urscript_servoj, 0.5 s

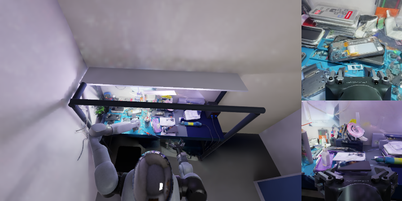R joints -106 73 31 127 12 -14 -1, 416 -219 109, 95 14 -29, 15 -99 0, 102. L joints -10 -55 83 -79 -124 -5 -50, 689 209 13, 69 16 -70, 22 -98 0, 52. Camera -64 15 1239, 64 1 -77, 4 -100 2
servoj([-1.8480, 1.2778, 0.5407, 2.2212, 0.2167, -0.2505, -0.0152]) # right
rq_move(0) # right
servoj([-0.1696, -0.9580, 1.4511, -1.3811, -2.1665, -0.0865, -0.8714]) # left
rq_move(125) # left

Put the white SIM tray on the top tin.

servoj([-0.1503, -0.9573, 1.4307, -1.3766, -2.1481, -0.0815, -0.8749]) # left
